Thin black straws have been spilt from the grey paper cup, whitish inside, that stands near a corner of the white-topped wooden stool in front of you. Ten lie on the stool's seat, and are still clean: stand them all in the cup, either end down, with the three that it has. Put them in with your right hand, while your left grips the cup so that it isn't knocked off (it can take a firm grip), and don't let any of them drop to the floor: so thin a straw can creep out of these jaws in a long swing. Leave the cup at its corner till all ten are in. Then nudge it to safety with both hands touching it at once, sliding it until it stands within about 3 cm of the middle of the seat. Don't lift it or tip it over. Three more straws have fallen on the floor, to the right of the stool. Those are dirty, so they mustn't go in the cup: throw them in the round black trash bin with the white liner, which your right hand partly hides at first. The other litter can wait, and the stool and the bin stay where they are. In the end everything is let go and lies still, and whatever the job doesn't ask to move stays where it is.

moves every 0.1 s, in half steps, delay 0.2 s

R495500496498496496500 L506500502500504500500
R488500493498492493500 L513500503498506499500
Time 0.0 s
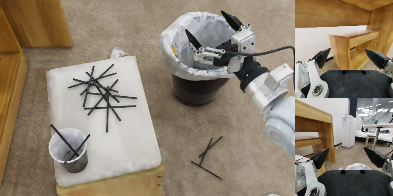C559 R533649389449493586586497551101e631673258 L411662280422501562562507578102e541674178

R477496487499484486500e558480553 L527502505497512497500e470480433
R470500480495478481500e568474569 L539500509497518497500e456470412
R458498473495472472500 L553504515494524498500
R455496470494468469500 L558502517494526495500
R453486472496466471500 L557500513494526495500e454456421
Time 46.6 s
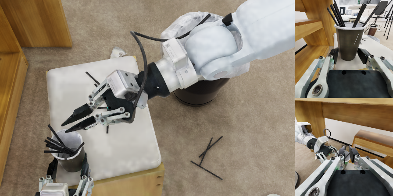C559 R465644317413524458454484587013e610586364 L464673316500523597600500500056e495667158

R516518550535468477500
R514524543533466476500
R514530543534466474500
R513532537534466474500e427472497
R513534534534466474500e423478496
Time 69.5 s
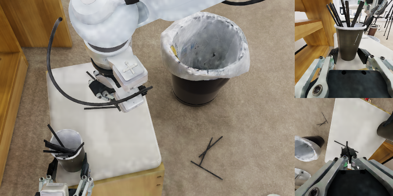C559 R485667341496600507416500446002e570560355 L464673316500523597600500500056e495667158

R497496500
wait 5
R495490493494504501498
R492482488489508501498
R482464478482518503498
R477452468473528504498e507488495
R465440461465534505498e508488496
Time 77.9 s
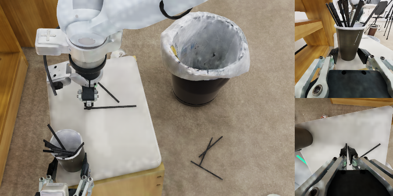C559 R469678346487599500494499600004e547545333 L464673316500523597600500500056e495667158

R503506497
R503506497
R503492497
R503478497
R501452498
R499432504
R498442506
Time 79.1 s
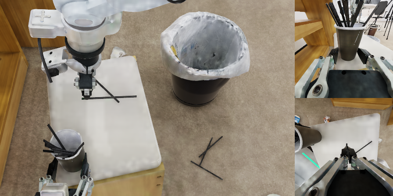C559 R469667345487599499494500600002e548537325 L464673316500523597600500500056e495667158

hold
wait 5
R497488497499500504498
R495478493500500510498
R487456484496498523498
R485442474496498530498e584472528
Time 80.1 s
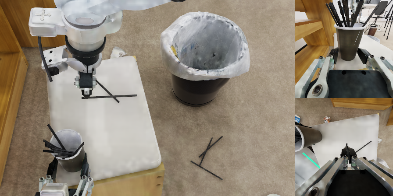C559 R469665345485599499494500600002e551536325 L464673316500523597600500500056e495667158

R482428465494498539498e606474536
R478422451493496546498
R484424450493496546498
R488428449491496545498
R491432451491496545498e602516543
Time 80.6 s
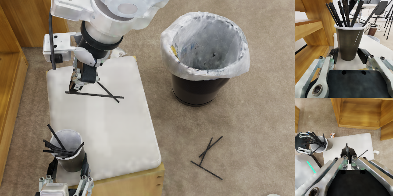C559 R463649338454589496491500600002e571530330 L464673316500523597600500500056e495667158

R493434452494496545498e598528548
R495438449491496545498
R496444448491496545498
R500450450491498545498
R502458450491496545498
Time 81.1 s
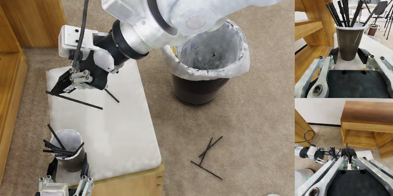C559 R460631326422561490487500599002e593534339 L464673316500523597600500500056e495667158

R505468450493496543498e526562550
R505478453491498542498e508568553
R499520457491498526498
R496568468494498511498
R498594483e446572546
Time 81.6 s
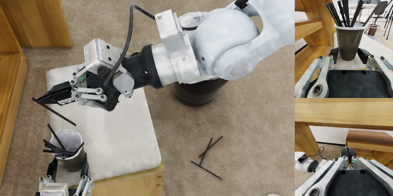C559 R459621315404525485484498599002e599547349 L464673316500523597600500500056e495667158

R504608495e465590552
R503592505
R503578505
R502556504e501564527
R502540504e518564525
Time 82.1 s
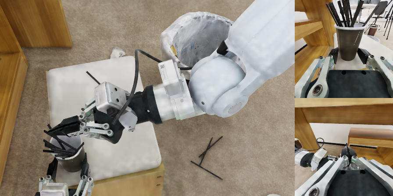C559 R459643311404521483483499598002e588563359 L464673316500523597600500500056e495667158

R500514510
R499504507
R498500506
R498498506
R499498504
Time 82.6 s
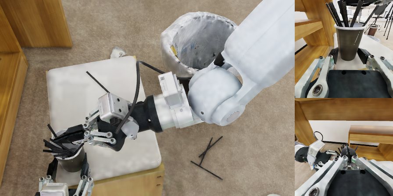C559 R459648311404522483483499598002e589571362 L464673316500523597600500500056e495667158

R499500504
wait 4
R500500500500500500514
R500498500500500500512
R500498500500500500509
hold
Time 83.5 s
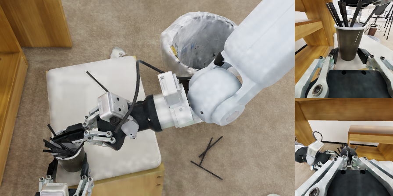C559 R459648312404522484483499599008e589571362 L464673316500523597600500500056e495667158

hold
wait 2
R502496501504496498500
R503492505508490496500
R506482518519482493500
R507478529528474492500e547460484
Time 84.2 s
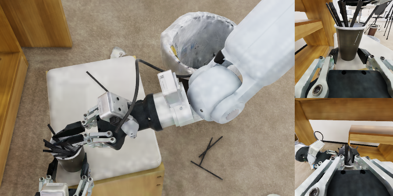C559 R460648311405523481480498598013e590569362 L464673316500523597600500500056e495667158

R510472545535468492500e548458480
R514476556539464491500
R516486560543462489500
R517496561545462490500
R517506558543462489500
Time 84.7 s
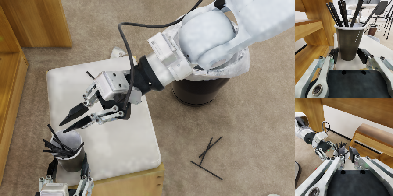C559 R464644317417540462450476584013e598559357 L464673316500523597600500500056e495667158

R517510555541462488500e476478488
R513514553541462488500e469482490
R512514549540462489500
R513518544541460488500
R514520546541458488500
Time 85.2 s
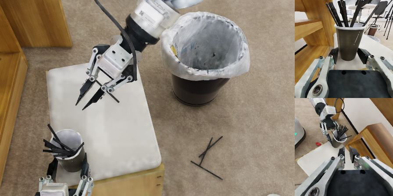C559 R470647329439565455422458546013e593552353 L464673316500523597600500500056e495667158

R514524543541458488500
R514526543541460488500e458496491
R515528538541460488500e463502495
R512528533539460488500
R514532530537458487500
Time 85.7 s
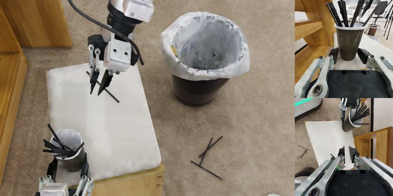C559 R476654341464587465408460496013e581547349 L464673316500523597600500500056e495667158

R513534531540458486500
R513536531540460486500e466508498
R514536527538458485500e473516504
R511536515531462487500
R509534508527468489500
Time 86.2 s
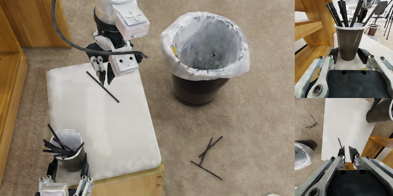C559 R480662351484598491415482451013e571546347 L464673316500523597600500500056e495667158

R506526502519478493500
R504520498512484495500e491520511
R504514498505492497500e499520514
R500508490
R501502496
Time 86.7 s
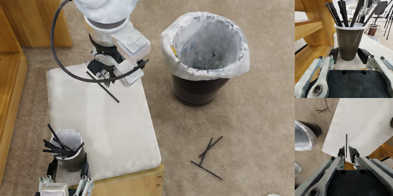C559 R481668354491599509427500431013e566548347 L464673316500523597600500500056e495667158

hold
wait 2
R502526501
R503550503
R506552499
R504538498e496536520
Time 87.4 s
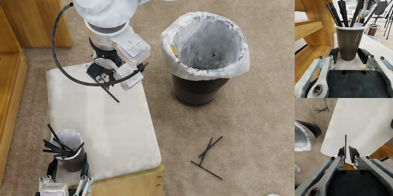C559 R481671354491599508427499431013e566551348 L464673316500523597600500500056e495667158

R500522500e500532518
R498516499
R496510502
R497510503
R499508502
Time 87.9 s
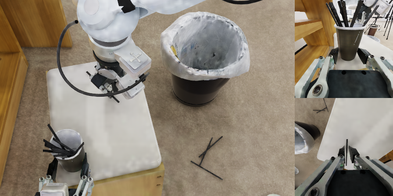C559 R481678354492599508427499431013e565557352 L464673316500523597600500500056e495667158

R503508500e499512507
R503508500501500498486e501512506
R503508500501500498486
R504508501501500498494
R504506501
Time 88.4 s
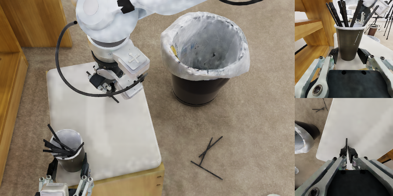C559 R481678354491599508427499431004e565558352 L464673316500523597600500500056e495667158

R504506501
R504506501
R504492501
R504478501
R502452501
R497432500
R496444502e522490502
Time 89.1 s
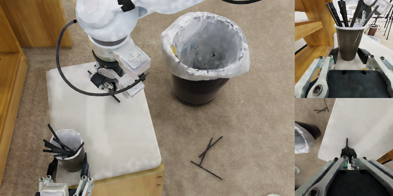C559 R482676354492599508427500431002e566557352 L464673316500523597600500500056e495667158

R496464502e518502507
R497486497
R497494497
hold
hold
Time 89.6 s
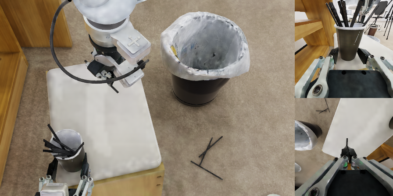C559 R481667354492599509427500431002e569554352 L464673316500523597600500500056e495667158

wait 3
R497492497496504499498
R496486492492508501498
R488474480486514501498
R486464467480520502498
R475454461476526501498e502510507
R473452454472532500498e501516508
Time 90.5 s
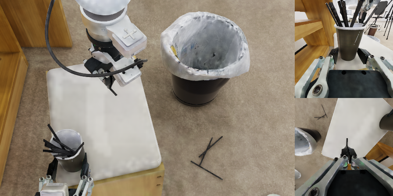C559 R481663350492600500422494438002e569554352 L464673316500523597600500500056e495667158

R470454452469534503498
R475456456469532503498
R476456460470532501498
R475458461470532501498
R474458463470532501498
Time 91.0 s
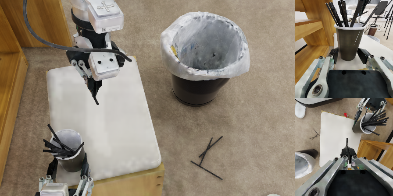C559 R475651337489596475408480466002e570556353 L464673316500523597600500500056e495667158

R477460465469532500498
R478462467469532500498
R479464469469534500498
R480464471469534500498
R483466470469532500498e528508510
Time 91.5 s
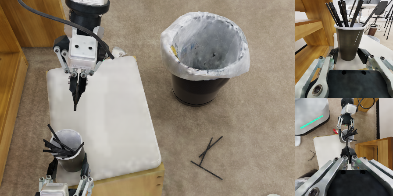C559 R468640326477586454403475502002e573558355 L464673316500523597600500500056e495667158

R485468472469530500498
R488472474469532500498
R488474474469532500498
R492476472469530500498
R492478475469532500498
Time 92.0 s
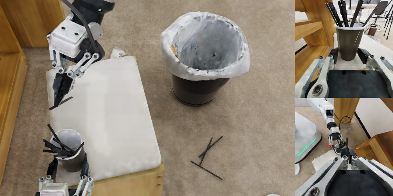C559 R463630319460569440410480538002e581562358 L464673316500523597600500500056e495667158

R495480475469532500498
R499486473467532499498e553542518
R500490472466532500498e553550518
R504528467479518501498
R509568464493502499498
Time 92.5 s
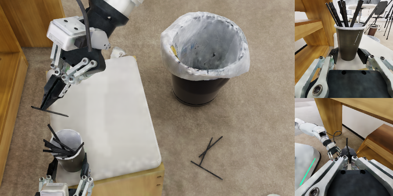C559 R459624314440550438426495568002e592569362 L464673316500523597600500500056e495667158

R509592476
R509602492
R507594498e493556512
R506580499e494554511
R503552500
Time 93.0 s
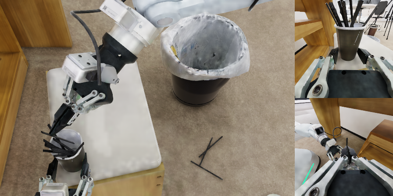C559 R461641310437546438429499571002e594578364 L464673316500523597600500500056e495667158

R502536501
R502518501
R500510500
hold
hold
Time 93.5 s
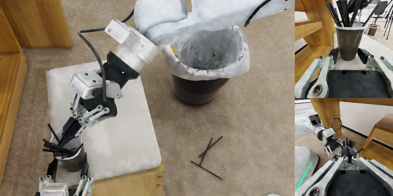C559 R461651310437546437429500571002e593585366 L464673316500523597600500500056e495667158

hold
hold
hold
hold
hold
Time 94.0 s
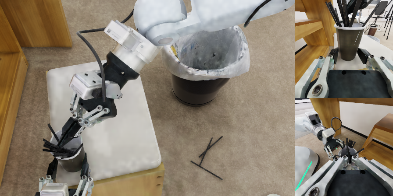C559 R461651310437546437429500571002e593585366 L464673316500523597600500500056e495667158

hold
hold
R500500500500500500514
R500500500500500500512
R500500500500500500509
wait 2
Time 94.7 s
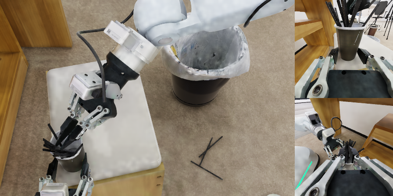C559 R461651309437546437429500571012e593585366 L464673316500523597600500500056e495667158

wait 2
R502488510503500497500
R506476518507498495500
R514462548513494490500
R524458574519490487500
R525504596524488484500
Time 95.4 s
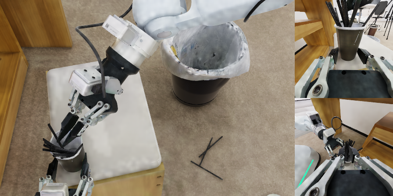C559 R463649312440551438428501569013e593583365 L464673316500523597600500500056e495667158

R528556598528488479500
R517586555525490479486e457512501
R501588511521490484486e451522503
R494564476512490489494
R492540475508494491500
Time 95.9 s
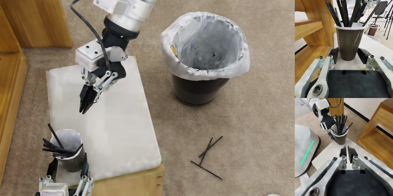C559 R469659330457572446421498561003e588577364 L464673316500523597600500500056e495667158

R495516488504498495500
R498504496
hold
hold
R498500493
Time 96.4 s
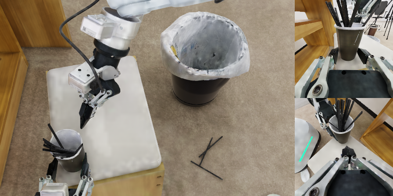C559 R468666326463577448418500558000e581579364 L464673316500523597600500500056e495667158

R496500486 L500502500
R493500471
R491498461
R492498462
R494498469
R498498483
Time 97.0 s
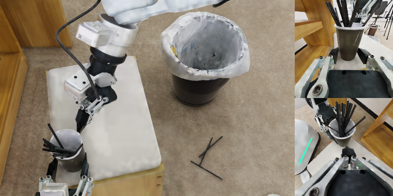C559 R466667322462577448419499558000e580579364 L464673316500523597600500500056e495667158

R500498490
R503496497 L503500505
R504496501 L505500512
R508496515 L509500523
R512496526 L513500531
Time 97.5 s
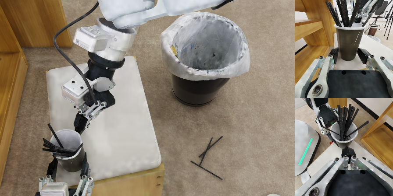C559 R466667321462577449419499559000e579579363 L464673316500523597600500500056e495668159

R516498537 L517500542
R517498542e521516507 L519500549
R517496545e521518507 L519500552
R516496544 L518500551
R516496544 L518500551
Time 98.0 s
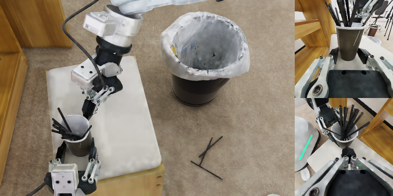C559 R469667330463577449419499558000e582580364 L467673326500523597600500500056e493673167

R517496545 L518500551
R517498545 L519500549
R515498541 L517502545
R510498526 L511502530e482506524
R508498522 L510500526e481502520
